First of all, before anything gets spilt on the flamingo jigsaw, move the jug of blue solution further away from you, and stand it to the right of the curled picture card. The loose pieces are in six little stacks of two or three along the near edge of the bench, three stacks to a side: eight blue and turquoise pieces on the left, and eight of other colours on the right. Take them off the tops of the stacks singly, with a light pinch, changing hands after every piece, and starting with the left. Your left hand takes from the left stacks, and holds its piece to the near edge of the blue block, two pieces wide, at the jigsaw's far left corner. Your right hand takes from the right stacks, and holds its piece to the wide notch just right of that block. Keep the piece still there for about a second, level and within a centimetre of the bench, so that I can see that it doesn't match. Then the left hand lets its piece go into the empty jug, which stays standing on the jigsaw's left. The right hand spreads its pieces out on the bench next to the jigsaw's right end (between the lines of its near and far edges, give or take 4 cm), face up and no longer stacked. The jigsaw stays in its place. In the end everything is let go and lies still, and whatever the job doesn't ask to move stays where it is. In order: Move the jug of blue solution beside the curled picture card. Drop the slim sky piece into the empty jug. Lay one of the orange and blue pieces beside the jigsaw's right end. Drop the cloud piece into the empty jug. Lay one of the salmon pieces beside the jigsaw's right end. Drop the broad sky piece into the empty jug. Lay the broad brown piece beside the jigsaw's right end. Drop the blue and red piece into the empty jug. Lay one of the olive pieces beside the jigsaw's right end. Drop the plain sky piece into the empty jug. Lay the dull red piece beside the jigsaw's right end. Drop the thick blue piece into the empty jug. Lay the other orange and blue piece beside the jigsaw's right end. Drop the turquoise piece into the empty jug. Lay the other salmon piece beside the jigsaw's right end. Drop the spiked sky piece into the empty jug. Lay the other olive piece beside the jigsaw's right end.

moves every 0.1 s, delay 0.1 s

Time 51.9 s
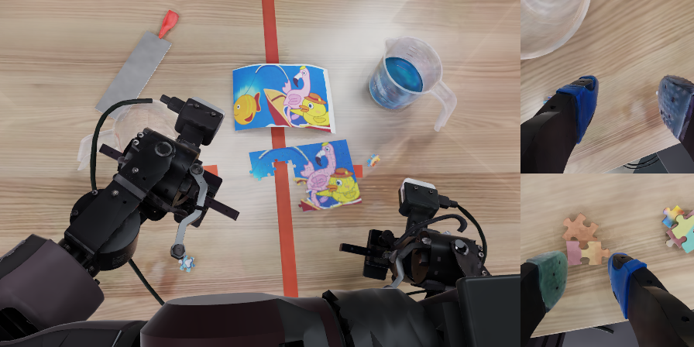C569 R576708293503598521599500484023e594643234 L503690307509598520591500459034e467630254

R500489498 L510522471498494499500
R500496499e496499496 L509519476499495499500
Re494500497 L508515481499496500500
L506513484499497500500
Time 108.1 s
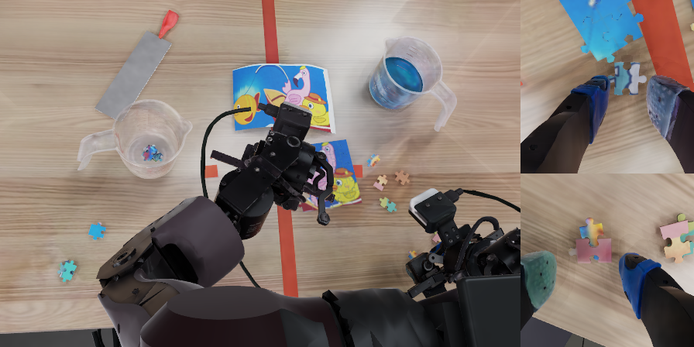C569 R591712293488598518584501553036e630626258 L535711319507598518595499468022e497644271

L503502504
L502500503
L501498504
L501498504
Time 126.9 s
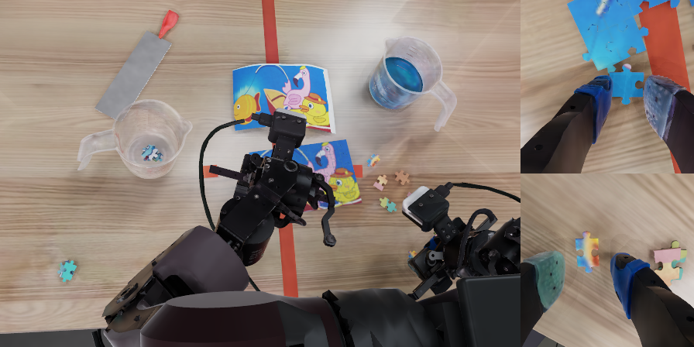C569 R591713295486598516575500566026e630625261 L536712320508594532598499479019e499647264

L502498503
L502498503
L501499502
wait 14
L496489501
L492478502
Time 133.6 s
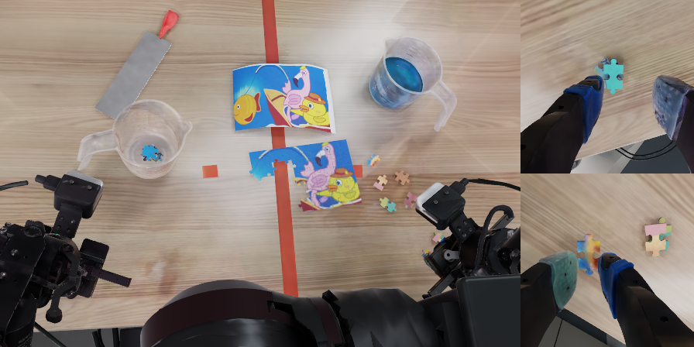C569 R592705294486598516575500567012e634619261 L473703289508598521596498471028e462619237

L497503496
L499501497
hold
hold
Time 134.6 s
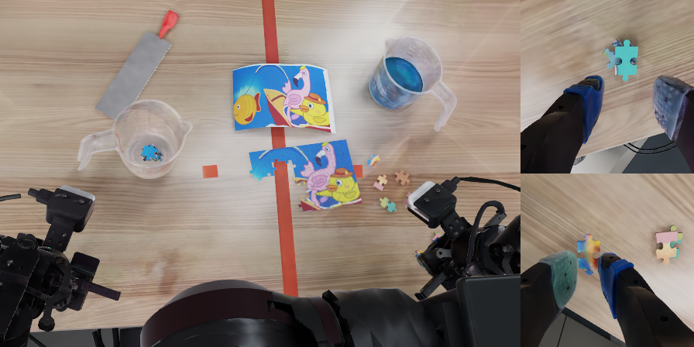C569 R589705294486598514575501566012e632622262 L470707286506598519595500470028e462620236

R474499519 L501508503
R474500519 L501505503
R473502520 L501505504
R466500523 L501505504
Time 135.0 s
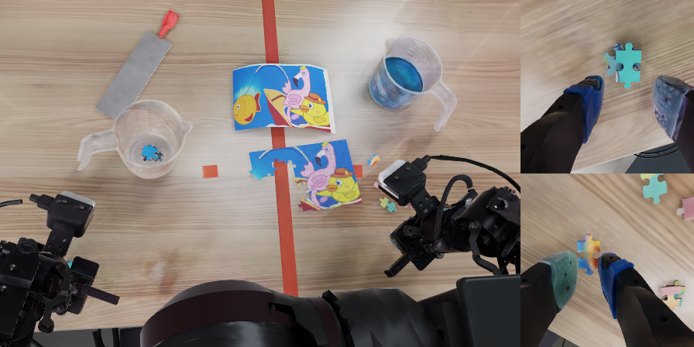C569 R580705301486598514575501566012e626629266 L470711285507598519595499469028e464622237

R464499524 L501503504
R464500524 L501501504
R464500525 L502500503
R463499525 L501499503
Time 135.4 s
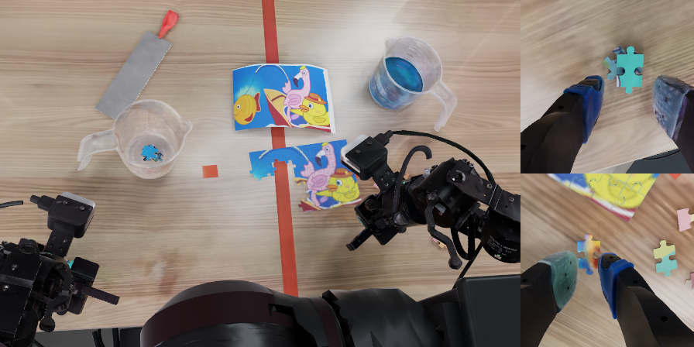C569 R569706308486598514575501566012e618635271 L470712286507598519595499469028e464623237

R463498525 L501499503
R464498523 L501500503
R465498522 L501500503
R469499519
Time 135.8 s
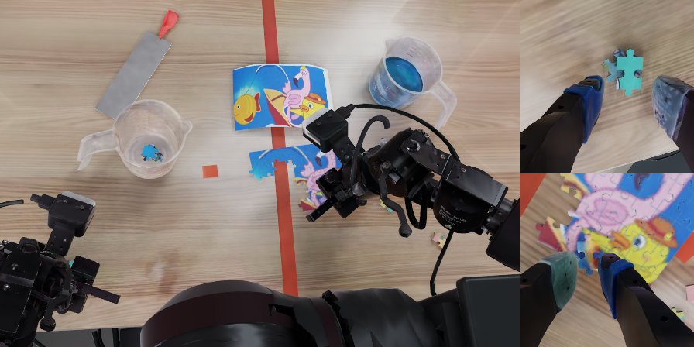C569 R556706318485598515576501565012e605639279 L470712286507598519595499469028e464624237

R474499516
R483498511
R487501509
R489504509
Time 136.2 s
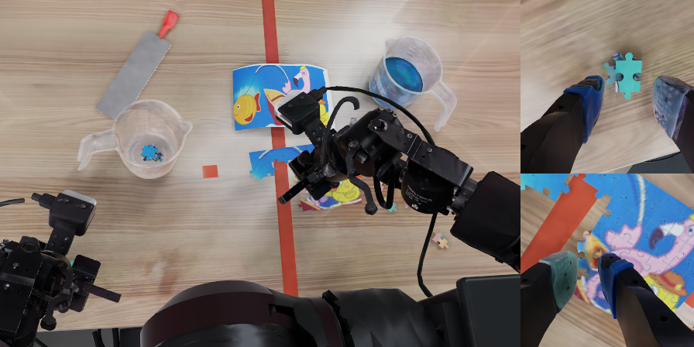C569 R548706322485598515575502566012e597639283 L470712286507598520595499469028e464624237

R489505508
R490504507
R492503505
R494504504
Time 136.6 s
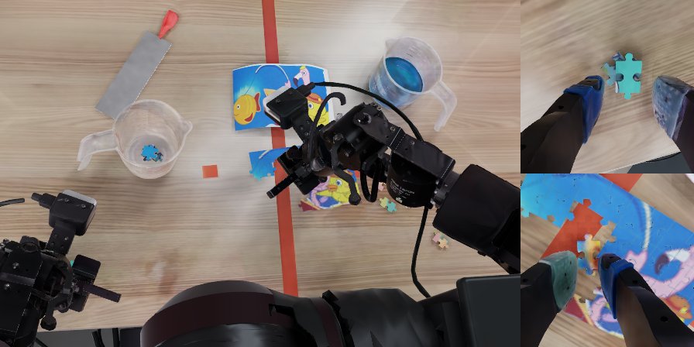C569 R545709325485598515575502566012e592639284 L470712286507598520595499469028e464624237

R495505503
R496506503
R497505503
R498502503
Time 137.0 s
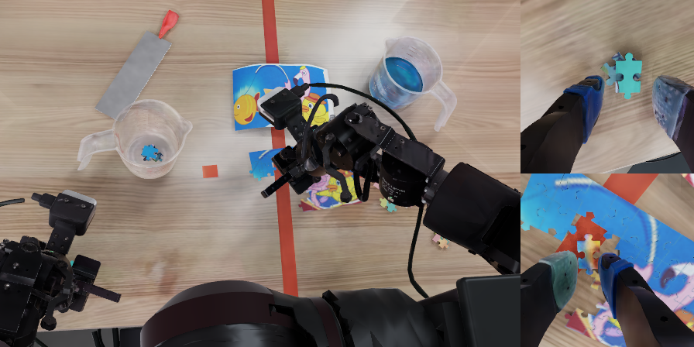C569 R543711325485598515575502566012e589639285 L470712286507598520595499469028e464624237

R498499502
R499499502
R499499502
R500499502
R499499502
hold
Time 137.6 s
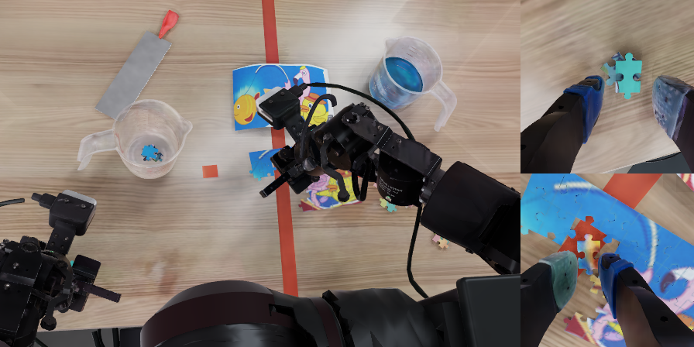C569 R543712326485598515575501566012e588639285 L470712286507598520595499469028e464624237

hold
hold
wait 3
R506492500500499500500
R512483500500498500500
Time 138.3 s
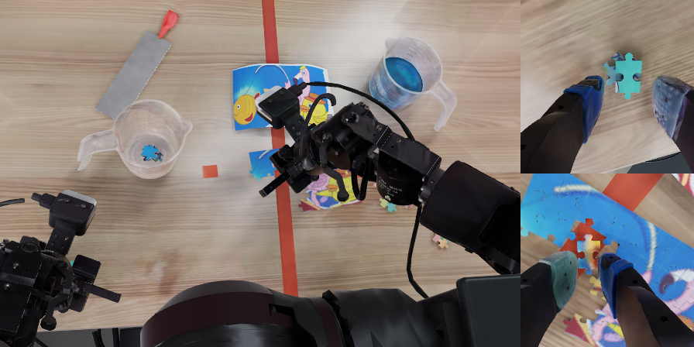C569 R543711326485598515575501566012e588639285 L470712286507598520595499469028e464624237

R525486500501496500500
R537493501500496499500
R531498500
R532501499499498499500
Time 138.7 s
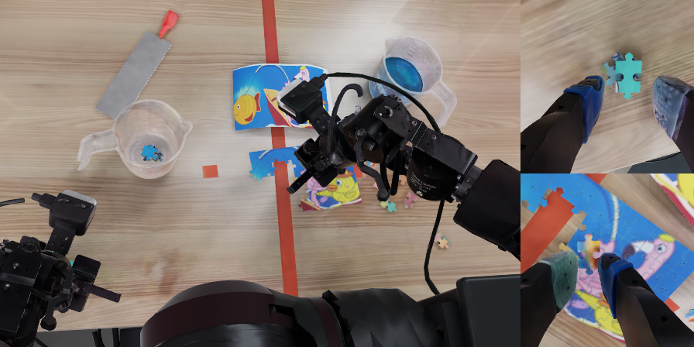C569 R550706327484597517570500571012e597638285 L470712286507598520595499469028e464624237

R533501498500495501500
R540501499500496499500
R543502498499496498500
R541501498499495500500
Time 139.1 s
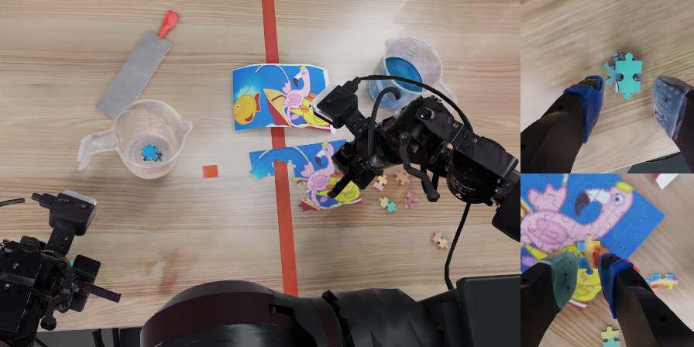C569 R562706327484598515566499575012e606636283 L470712286507598520595499469028e464624237

R543501499499496499500
R531500499
R529500499500497499500
R531500498500495501500
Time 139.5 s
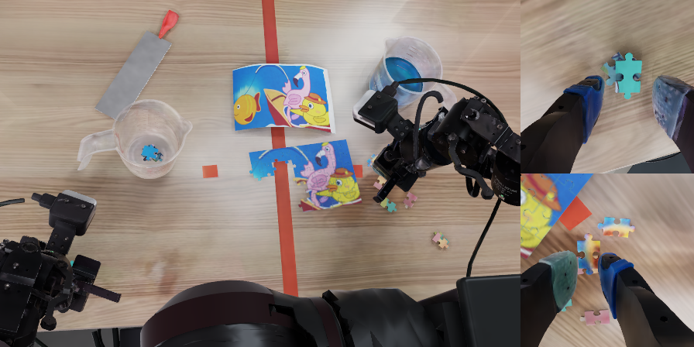C569 R576706327485598514561498579012e615632281 L470712286507598520595499469028e464624237

R539501499500496499500
R538502499
R533502499499500499500
R528502498 L500501500
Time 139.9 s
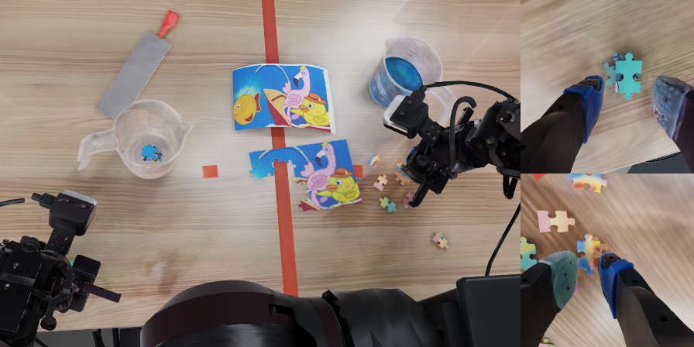C569 R587706326481597513555500583012e621628279 L470712286507598520595499469028e464624237

R520502499
R514505499
R510508499
R509509498
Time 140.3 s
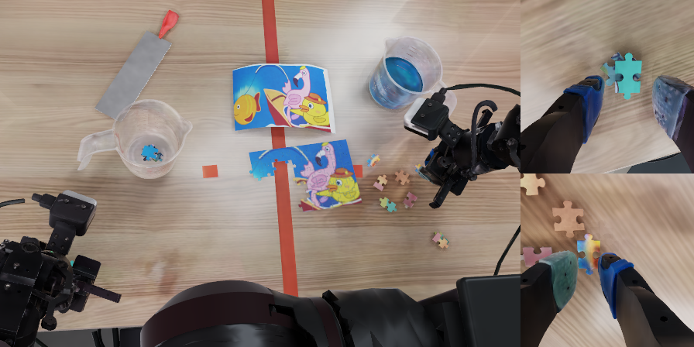C569 R594707326482597513556500583012e622627278 L470712286507598519595499469028e465624237

R506508497
R504507497
R503508497
R502508497
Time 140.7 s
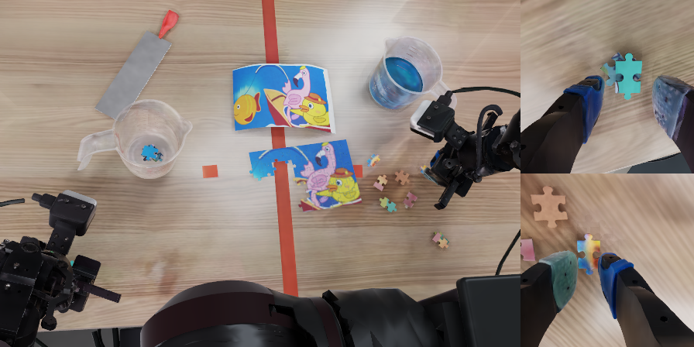C569 R597709327482597513556499583012e622627278 L470712286507598519595499469028e465624237

R501508497
R500505498
R500502498
R499501498
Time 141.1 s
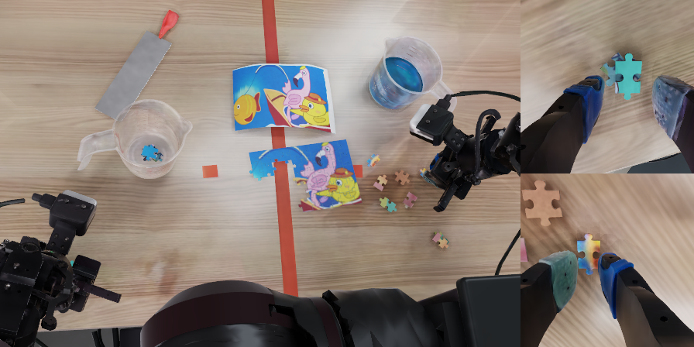C569 R598712327482598513556499583012e621628278 L470712286507598520595499469028e465624237

R499501498
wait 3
R500500499500499500508 L499500500499500500495
R500500499500499500508 L500500500499500500495
R500500499500500500505 L500499500500499501495
